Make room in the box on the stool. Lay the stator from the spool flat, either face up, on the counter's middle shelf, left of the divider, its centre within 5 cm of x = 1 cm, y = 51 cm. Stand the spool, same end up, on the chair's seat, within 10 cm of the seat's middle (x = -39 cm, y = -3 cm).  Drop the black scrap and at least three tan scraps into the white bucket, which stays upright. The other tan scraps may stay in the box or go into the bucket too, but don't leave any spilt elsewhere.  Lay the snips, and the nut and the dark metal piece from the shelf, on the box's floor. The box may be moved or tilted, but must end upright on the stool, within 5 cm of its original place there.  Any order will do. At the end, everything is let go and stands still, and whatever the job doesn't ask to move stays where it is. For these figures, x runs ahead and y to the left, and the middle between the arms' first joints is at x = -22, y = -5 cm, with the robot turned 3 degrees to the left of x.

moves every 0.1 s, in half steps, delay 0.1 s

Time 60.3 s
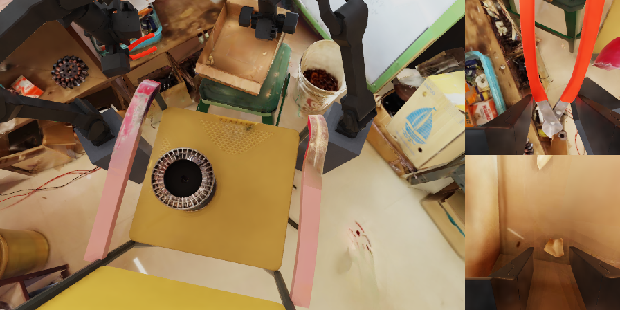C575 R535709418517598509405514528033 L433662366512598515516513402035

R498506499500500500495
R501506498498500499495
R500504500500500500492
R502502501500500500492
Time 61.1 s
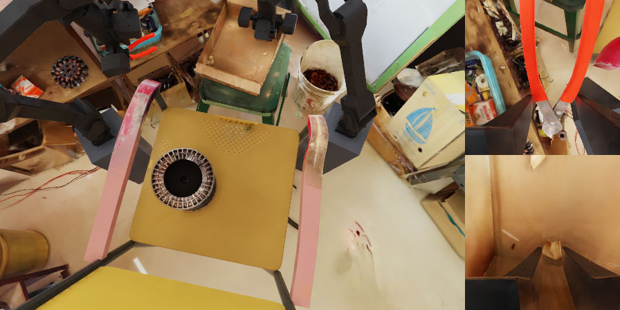C575 R535709419517598510405514528016 L433662366512598515516513402035

R502476497498500499494
R503448499498500499495
R499434502500500500495
R499434502502500501506
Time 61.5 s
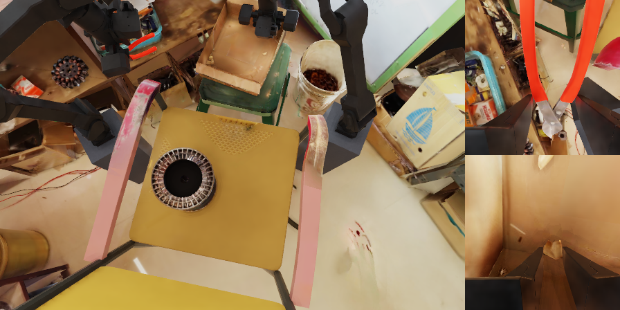C575 R536702418518598508405515528016 L433662366512598515516513402035

R498462499
R499484502
R499496502
R499496502502500501495
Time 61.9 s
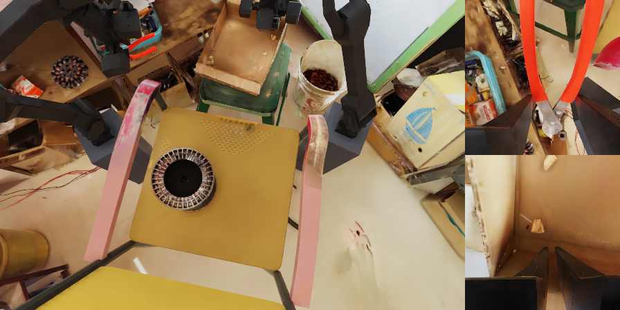C575 R535697418518598508405515528012 L433662366512598515516513402035

R497498501502500501495
R500500500500500500500
R500500500
R499498502500500500496
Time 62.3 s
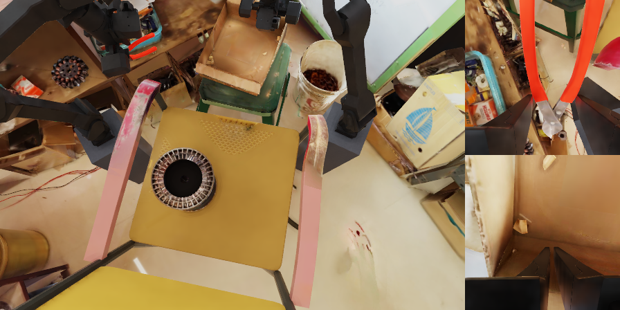C575 R535698418518598508405515528004 L433662366512598515516513402035

hold
hold
hold
hold
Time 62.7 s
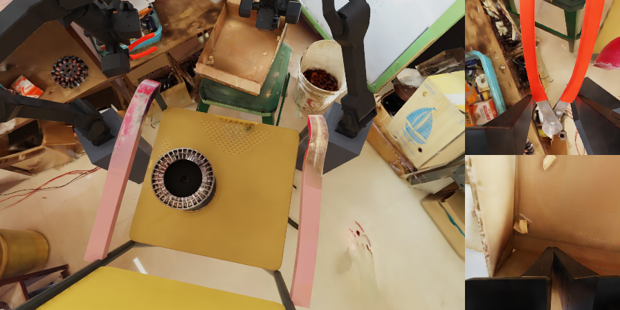C575 R535697418518598508405515528000 L433662366512598515516513402035

R500500500502500501506
hold
hold
hold
hold
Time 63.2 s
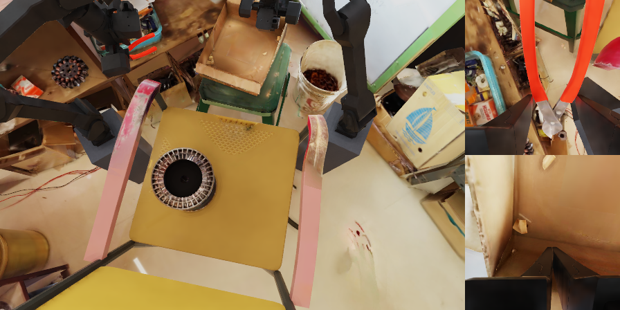C575 R535698418518598509405514528000 L433662366512598515516513402035

R498494492498510499522
R498492485496520495522
R494488471495536492514
R491488460492548490500
R485490451495558492500
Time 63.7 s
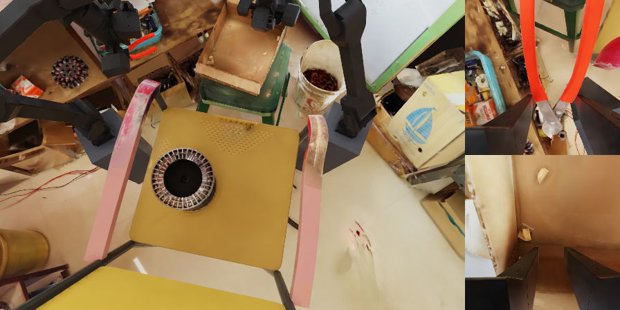C575 R534695413523597502414519547023 L433662366512598515516513402035

R481494449499562497500
R488506449505556503500
R496514451509552505500
R504516463509538505500
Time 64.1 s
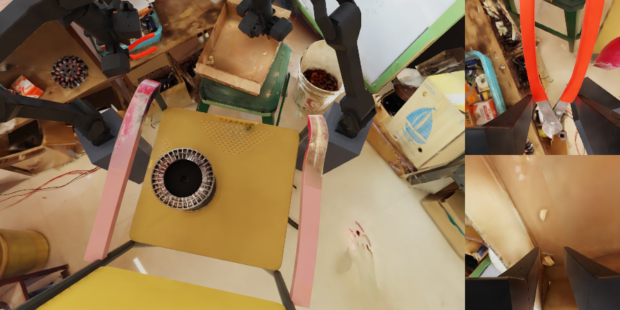C575 R532695402523597495439518577023 L433662366512598515516513402035

R506516471507526504500
R505510484503512502500
R501506494
hold
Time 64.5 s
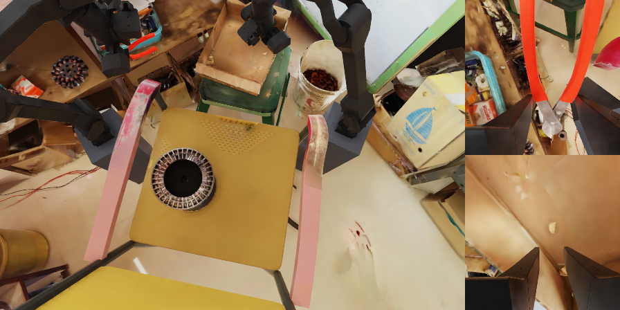C575 R533697398521598497449514585023 L433662366512598515516513402035

hold
hold
R502520501
R503540499499500502500
R501550498
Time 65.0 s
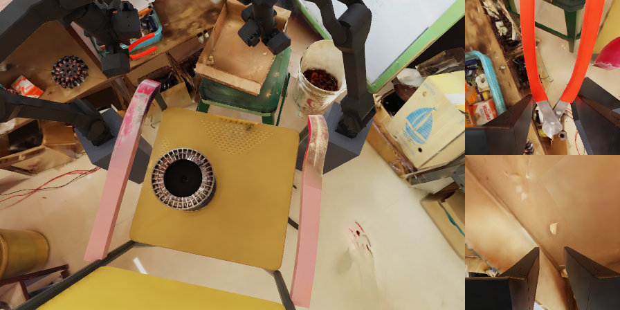C575 R533700398521598496449514585023 L433662366512598515516513402035

R498548499
R499536497
R500526500
R500516500
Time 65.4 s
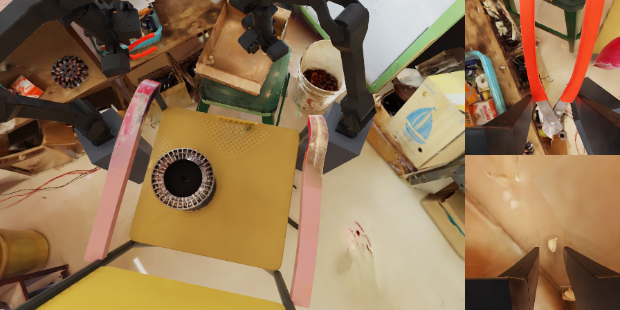C575 R533708397520598496449514585023 L433662366512598515516513402035

R501512498
R501508498498500499495
R501504498498498499495
R501504498500500500492
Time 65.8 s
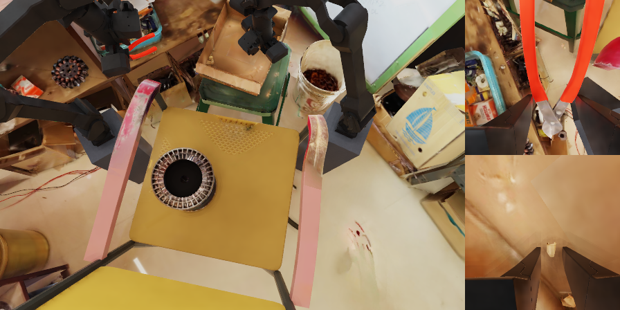C575 R533709398520598497448513585015 L433662366512598515516513402035

R501502498500500500494
R502504497498500499495
R501502498498500499495
R500502500500500500495
